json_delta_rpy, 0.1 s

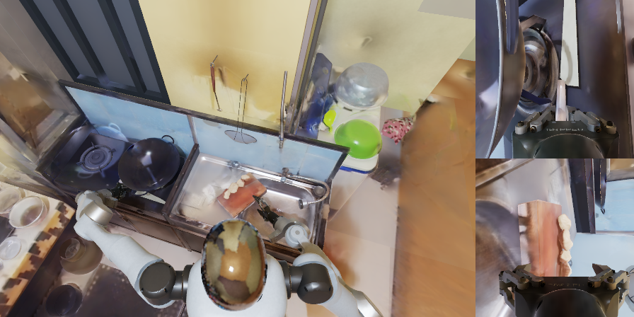R 420 -100 216, 74 54 -41, 33 24 91, 102. L 589 577 122, 60 -32 -73, -66 31 -68, 17. Camera -122 -12 1498, 53 -1 -85, -4 -100 -2

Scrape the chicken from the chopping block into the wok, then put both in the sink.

{"left": {"position": {"x": -2.7, "y": 1.2, "z": -1.5}, "rotation": {"roll": 0.1, "pitch": 0.1, "yaw": 0.1}, "grip": 0.00}}
